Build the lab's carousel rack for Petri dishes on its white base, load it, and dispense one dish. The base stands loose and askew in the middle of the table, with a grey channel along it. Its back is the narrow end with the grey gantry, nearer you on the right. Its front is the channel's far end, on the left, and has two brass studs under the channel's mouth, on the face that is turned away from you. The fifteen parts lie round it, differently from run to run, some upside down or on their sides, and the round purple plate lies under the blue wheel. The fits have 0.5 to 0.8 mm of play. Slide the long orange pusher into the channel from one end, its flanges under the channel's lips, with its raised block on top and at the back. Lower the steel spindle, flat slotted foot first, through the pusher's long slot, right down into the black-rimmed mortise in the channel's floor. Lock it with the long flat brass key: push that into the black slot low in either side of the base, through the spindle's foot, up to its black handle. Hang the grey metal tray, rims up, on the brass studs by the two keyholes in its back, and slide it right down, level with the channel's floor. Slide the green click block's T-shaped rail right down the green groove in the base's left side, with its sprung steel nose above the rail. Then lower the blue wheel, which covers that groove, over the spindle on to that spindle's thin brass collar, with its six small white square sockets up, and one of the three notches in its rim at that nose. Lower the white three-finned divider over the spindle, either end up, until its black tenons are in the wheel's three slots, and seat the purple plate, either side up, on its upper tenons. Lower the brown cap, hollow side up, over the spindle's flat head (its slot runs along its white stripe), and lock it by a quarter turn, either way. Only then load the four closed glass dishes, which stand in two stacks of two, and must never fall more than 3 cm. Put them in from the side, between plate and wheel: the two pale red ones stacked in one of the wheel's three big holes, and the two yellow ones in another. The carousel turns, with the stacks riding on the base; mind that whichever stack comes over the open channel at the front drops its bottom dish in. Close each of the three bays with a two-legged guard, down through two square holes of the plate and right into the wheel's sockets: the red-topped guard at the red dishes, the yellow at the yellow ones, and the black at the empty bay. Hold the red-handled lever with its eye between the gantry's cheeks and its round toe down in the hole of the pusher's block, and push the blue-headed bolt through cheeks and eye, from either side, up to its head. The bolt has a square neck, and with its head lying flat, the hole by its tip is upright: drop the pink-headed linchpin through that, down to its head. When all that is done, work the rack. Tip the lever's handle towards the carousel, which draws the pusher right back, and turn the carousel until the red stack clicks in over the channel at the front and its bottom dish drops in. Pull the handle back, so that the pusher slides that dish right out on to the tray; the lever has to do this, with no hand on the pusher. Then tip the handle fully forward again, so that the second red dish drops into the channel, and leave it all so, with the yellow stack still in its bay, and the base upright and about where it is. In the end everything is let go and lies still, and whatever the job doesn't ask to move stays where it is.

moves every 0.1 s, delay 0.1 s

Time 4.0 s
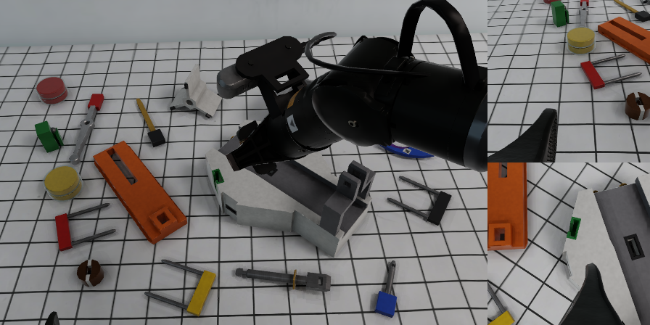C550 R498600342464580549581501558051 L432612292492537593600507506100

R473516498498499497500
R471518498498499497500
R466521497497498497500
R474517496498499498500
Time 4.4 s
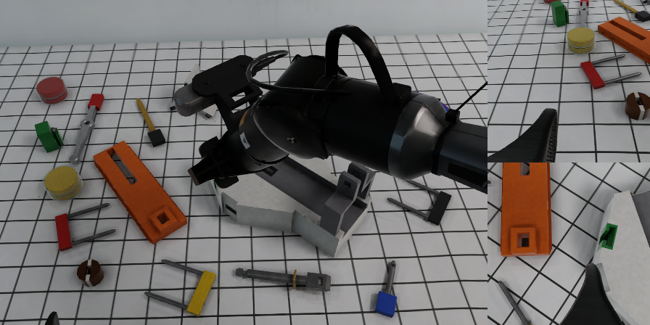C550 R487606341465582546580501560051 L432612292492537593600507506100

R475518495498499498500
R473520494498499498500
R469523494498499497500
R477519494498499497500
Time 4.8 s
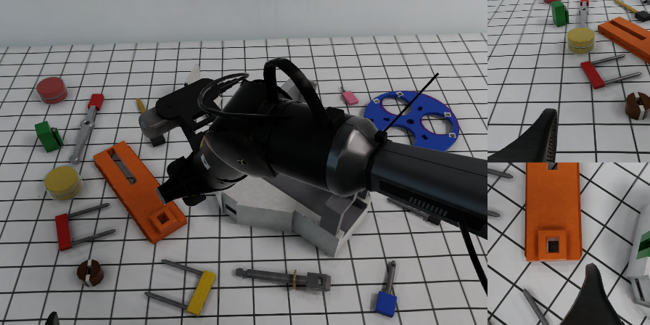C550 R478613339466584543579502561051 L432612292492537593600507506100

R481518495499500497500
R485516496499500498500
R485514497
R487513496499500498500
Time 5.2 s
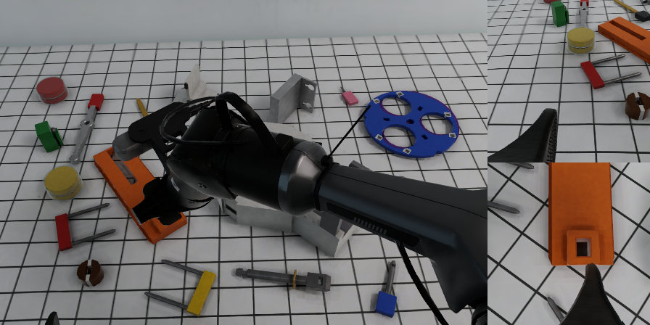C550 R473619337467585541579501561051 L432612292492537593600507506100

R489510497
R492508498
R495507500
R496506501
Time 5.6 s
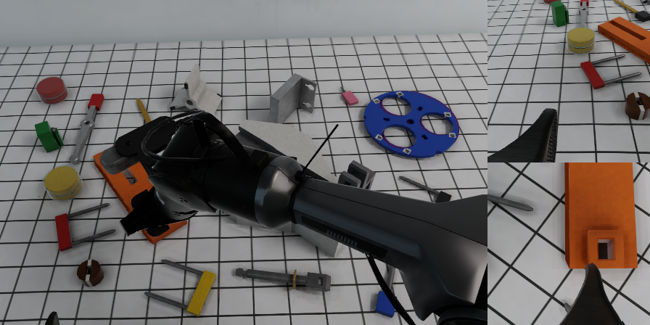C550 R469623335468586540579501562051 L432612292492537593600507506100

R496506501
R495505501
R495505501501499499500
R496502501
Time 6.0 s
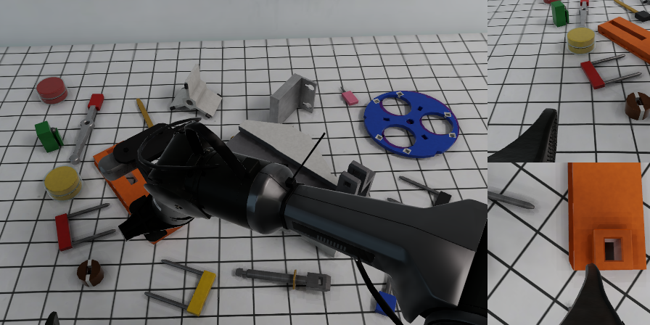C550 R468626335469586539579501561051 L432612292492537593600507506100

R497499501
R499498501
R499497501
hold
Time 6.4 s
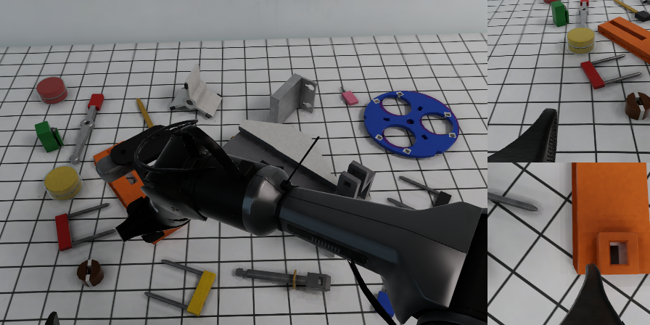C550 R467627335469586540579501561051 L432612292492537593600507506100

hold
hold
hold
hold
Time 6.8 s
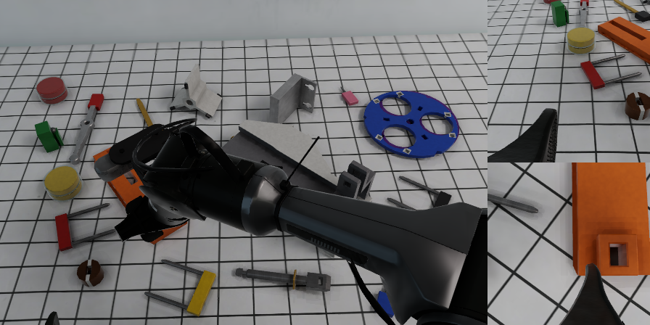C550 R467626335469586540579500562051 L432612292492537593600507506100

hold
R497509505
R495515509
R494518510
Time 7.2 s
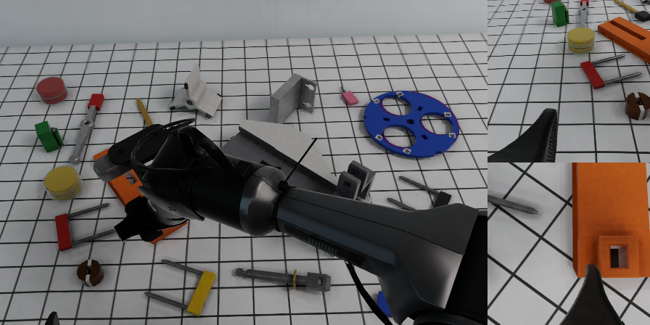C550 R466628336469586540579500562051 L432612292492537593600507506100

R495517510
R496513509
R497509509
R498507509
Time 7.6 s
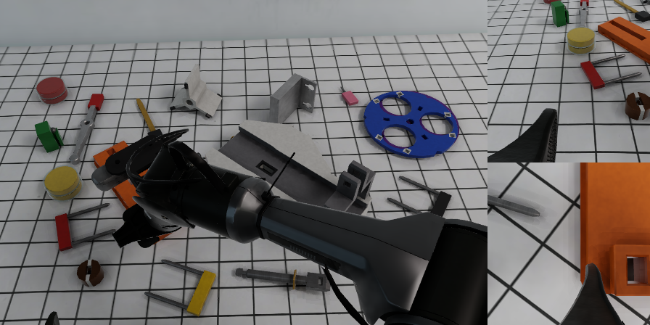C550 R464634337470587540578499563051 L432612292492537593600507506100

R498505508
R498505508
R498506507
R499506507
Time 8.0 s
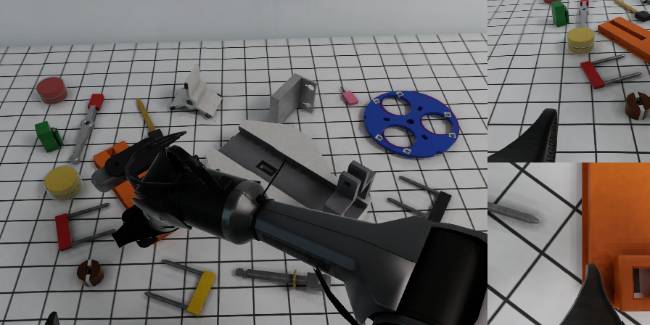C550 R463636339469586540578499563051 L432612292492537593600507506100

R500505506
R501502505
R501500505
R501499504
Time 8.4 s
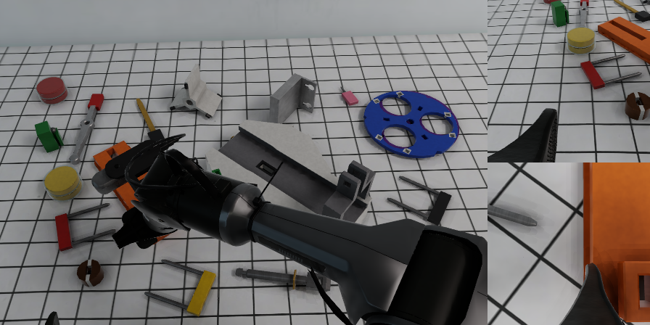C550 R463637339470586540578498563051 L432612292492537593600507506100

R501499504
R502499504
R501499503
R500499502500501501460
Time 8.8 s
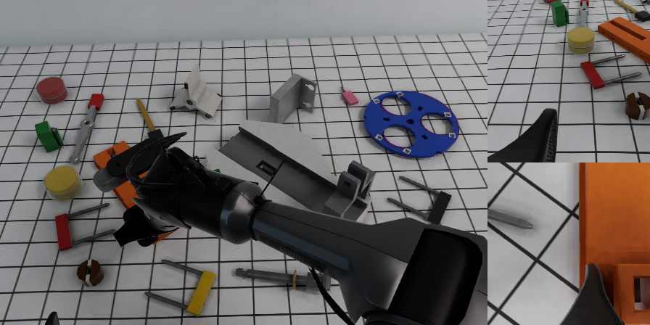C550 R463637340470586540578499562051 L432612292492537593600507506100

R499499500500501501460
R498499499500501501463
R499499500500501501471
R498499499500500501471
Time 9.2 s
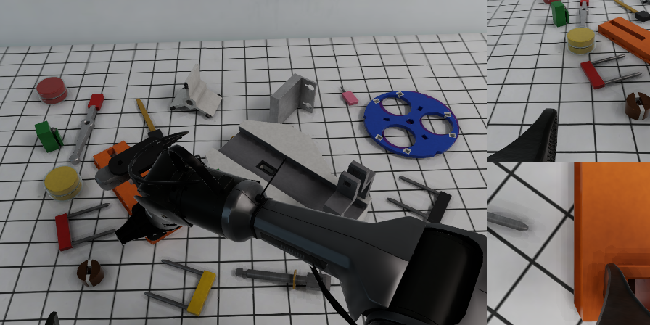C550 R463637341470586540578499562030 L432612292492537593600507506100

R498499499500500501471
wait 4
R500488501 L503495503497502501500
R500477501 L506490507493505503500
R504465505501501501490 L506491510490507505469
R508453510502502502490 L506493513489508507469
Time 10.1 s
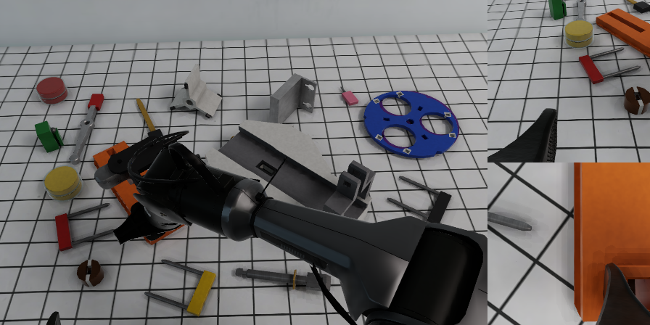C550 R463636340470587539579500561030 L433611293494544590600510502088

R510450514503502502490 L504497512490507507481
R516448519503502504490 L507494517491508507468
R521450522503502505490 L511490522491509506471
R524452524503503505490 L514486527492511505483
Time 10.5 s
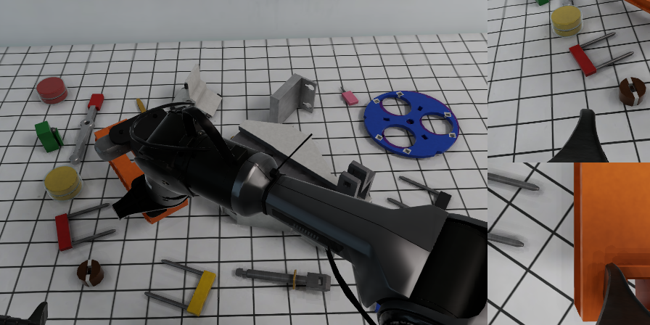C550 R466623344468586541581503558030 L435611297498556583599515492043

R518465517503502503490 L510488520495507503500
R520468516503502503490 L513488524496507502479
R524467516503502503490 L518487530495508501479
R527462518503502505490 L523484537495509500488
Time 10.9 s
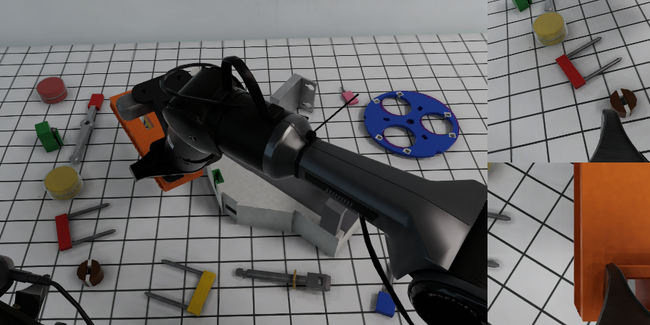C550 R473616350467584542583505555030 L439608304504563578597517482022

R520466517504502505490 L517486528497506500500
R522465518505502505490 L518489528498506499488
R525465517505503506490 L521492531497506499488
R530463517505503506490 L526491536496507498493
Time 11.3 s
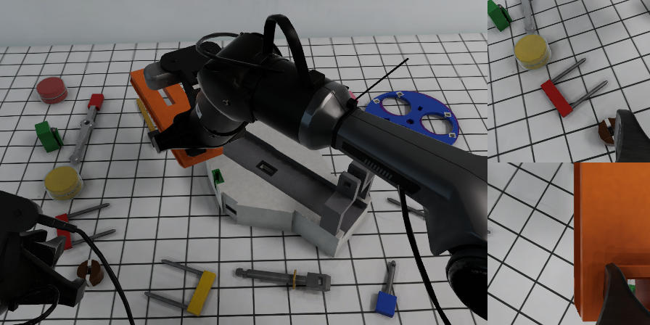C550 R481609355465583544585508551030 L444605314509567574595516474009

R522468514505502505490 L520491528498505498500
R525467513505502505490 L522494527498505498500
R528467510504502506490 L525497529497505498500
R533464509504503507490 L530497534497506498500
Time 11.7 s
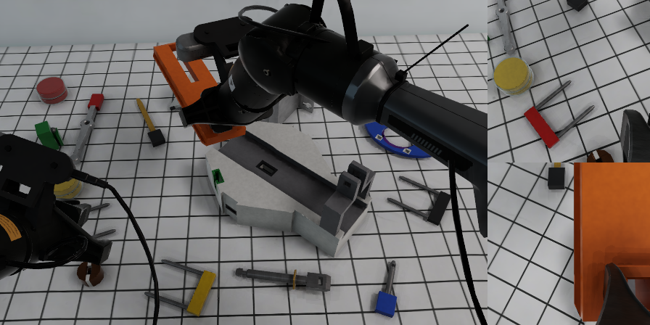C550 R488603359464581547587511548030 L449604322514570570594514468008

R524469509505502506490 L522497525498504498500
R526468505505502505490 L523500524498503497500
R528469500504502505490 L527502526497504497500
R534467496503502505490 L532503532497505497500
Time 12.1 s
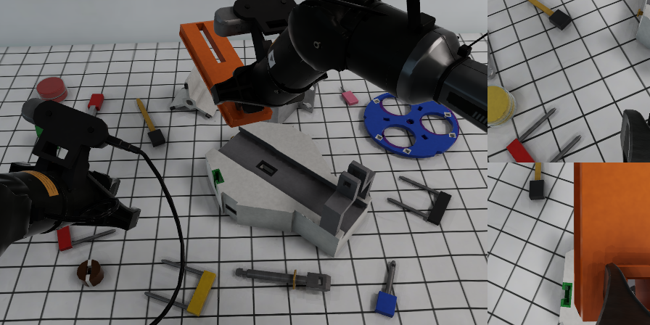C550 R499596360462579548589516543030 L457605333519572567593510463008

R526471500504502504490 L524501523498504498500
R527473497504501503490 L525504522498504498500
R530476493503500503490 L529508523497504498500
R537477488501500503490 L535510527496504498500
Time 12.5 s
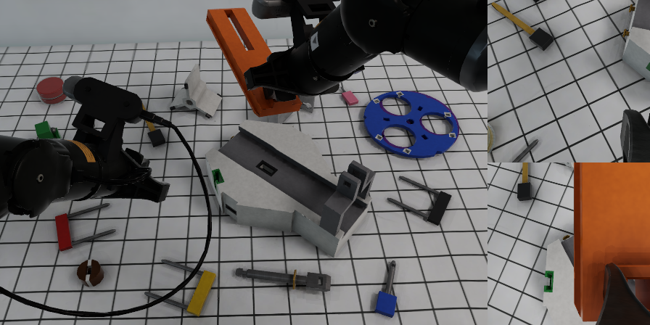C550 R508591359461578549590519540030 L464606340522573564591507460008

R527479493502500502490 L526507519498503498500
R528482491 L526509517498503498500
R531486487502498500490 L528513518497503498500
R537489483501498499490 L534515523497504497500
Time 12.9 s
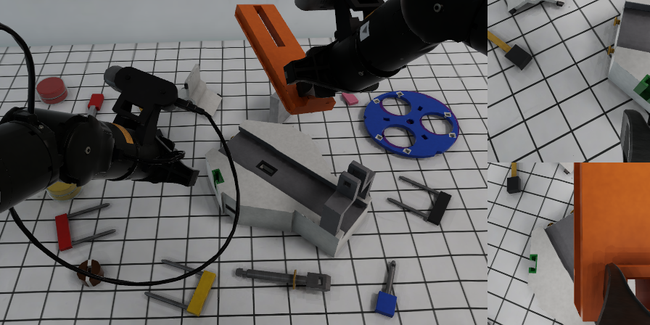C550 R519588354461578548590521539030 L473610348526576560589505455008

R528488490 L526511517498502498500
R528490488502498498490 L523511513499502498500
R531493484501496497490 L523512512499502498500
R537496481501496497490 L525515514499503498500
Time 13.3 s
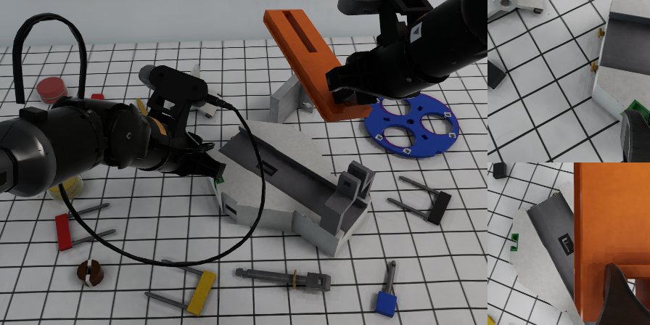C550 R530587351461579548590520539030 L480616353529577557588502453007

R528496486501497498490 L520510511
R527498485501496497490 L515508508
R529500482501496497490 L512507506
R536502478500495496490 L512509507
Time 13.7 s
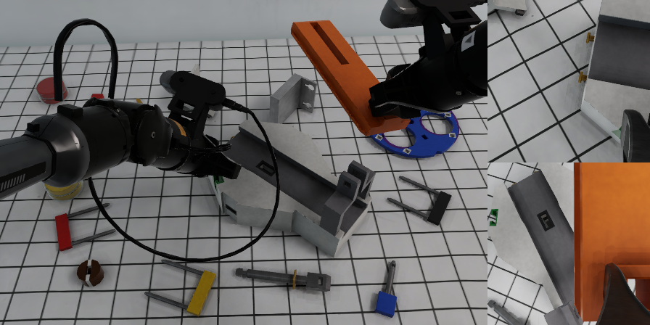C550 R540588346463581546590518541030 L484620355530578555588501452007

R526499484501496497490 L510506505
R525501483501496496490 L507502504
R527503480501495496490 L505498503
R533506476501495496490 L504497503
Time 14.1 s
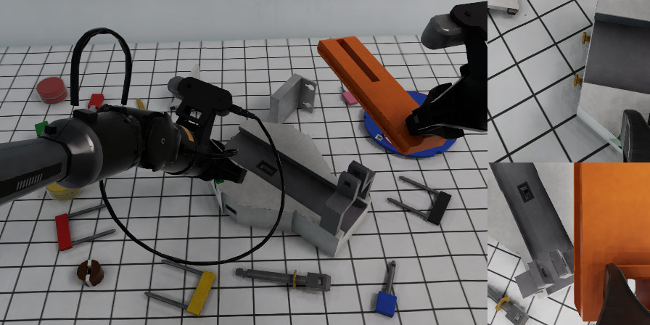C550 R550590340465582544589515543030 L486623356530578555587501451007

R524503482501496497490 L504497503
R522504481501495497490 L504498503
R523507478501495496490 L504498502
R528510473500494496490 L503498501
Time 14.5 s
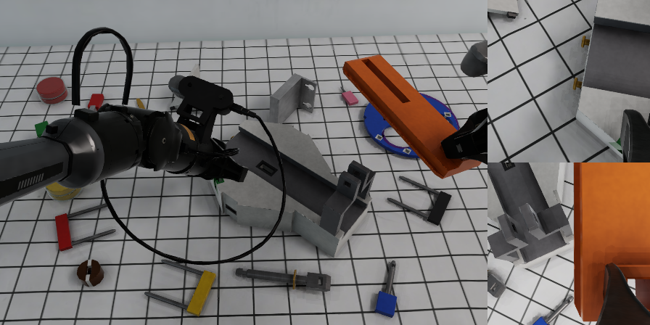C550 R559593334466583543588512545030 L486622356531577556587501451007

R520506479500495497490
R518508478501495497490
R518510475501495497490
R522514470501494496490
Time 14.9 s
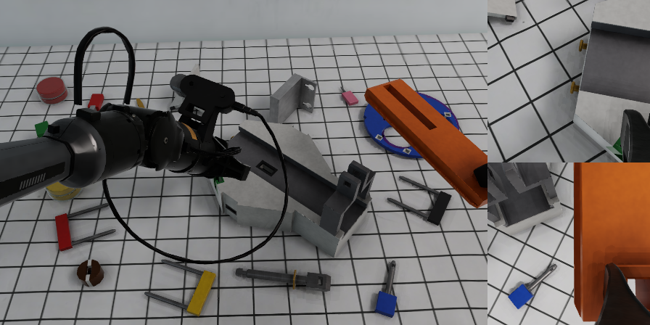C550 R567598326468585542587509548030 L487622356531577556587500451007

R516509479501495497490
R513510478502494497490
R512514474502494498490
R514518469502494497490
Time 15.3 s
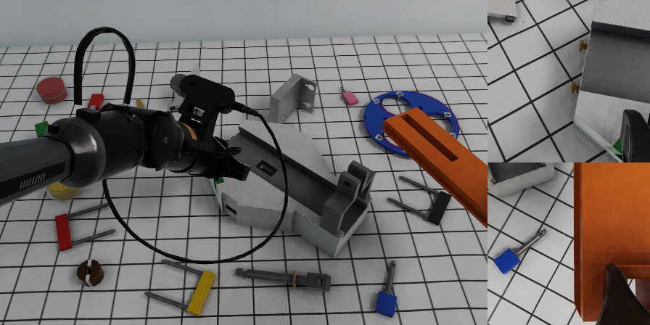C550 R574603318469586541585506552030 L487622357531577556587500451007

R510513478502495498490
R507514479503495497490
R506517477503495497490
R506523471503494497490
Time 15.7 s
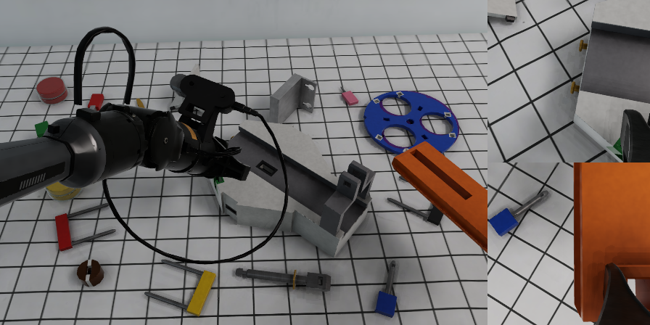C550 R577608310470587540583504555030 L487622357531577556587500451007

R504516479502495498490
R499518481503494498490
R495521482503494498490
R494524480503494498490
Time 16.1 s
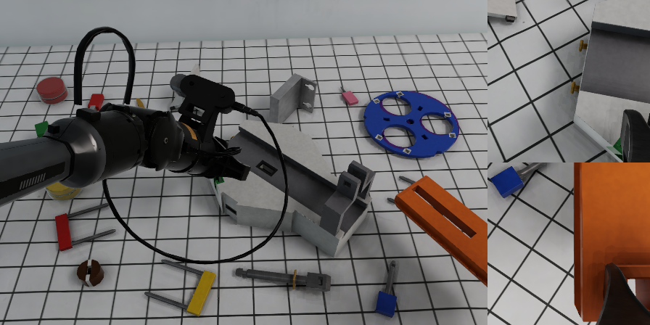C550 R578617301470587540580500560030 L487622357531577556587500451007

R494520483502495498490
R490515492501496499490
R487511498501496500490
R485509501501497500490
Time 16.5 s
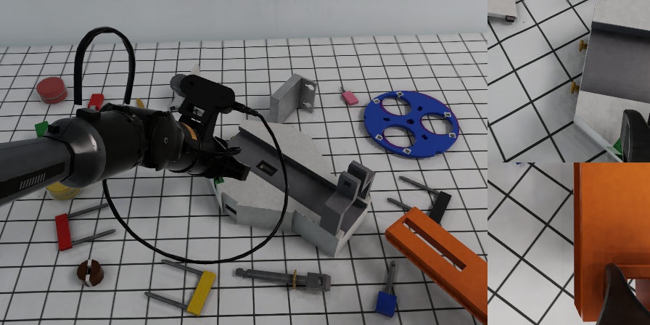C550 R576623296471587539577497564030 L487622357531577556587500451007

R486508501
R488507501499499502490
R490504502
R490502503
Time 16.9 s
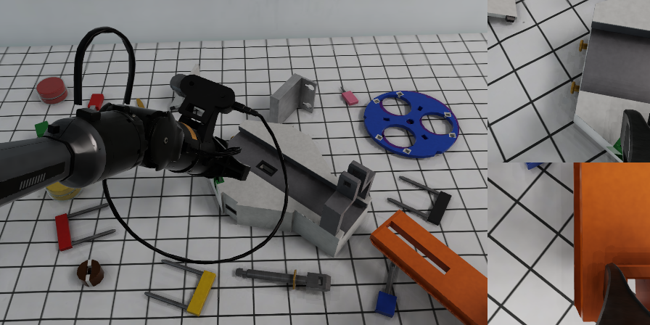C550 R573625297470586540576496565030 L487622357531577556587500451007

R490501504
R490501504499499502490
R493501504
R495500503
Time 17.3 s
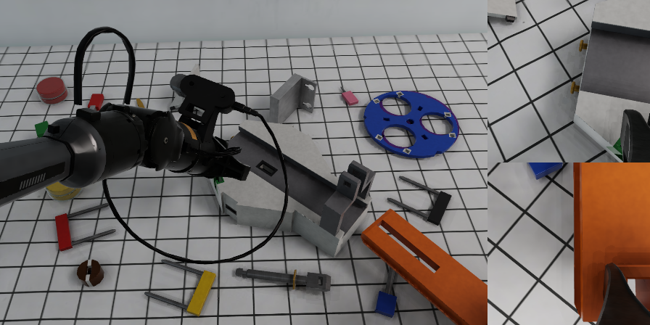C550 R570625297469586540576497565030 L487622357531577556587500451007

R497499503
R497498502
R497498502
R497498502
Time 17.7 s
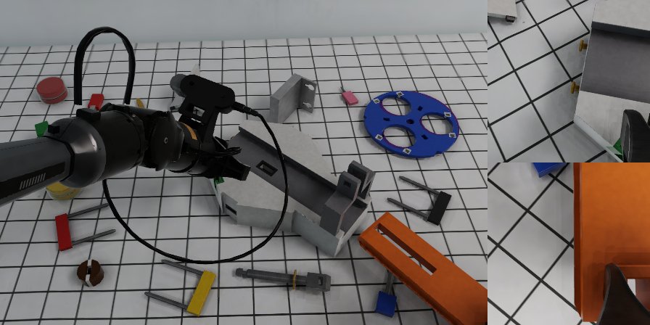C550 R570626297469587539575498566030 L487622357531577556587500451007

R498498502
R499499502
hold
hold
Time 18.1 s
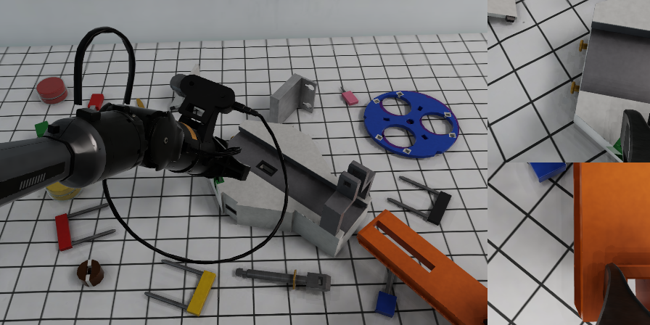C550 R569626298468587539576499565030 L487622357531577556587500451007

hold
hold
R496500501501499501490 L499508500499500499500
R492500503 L499515500
R491500505 L499518501
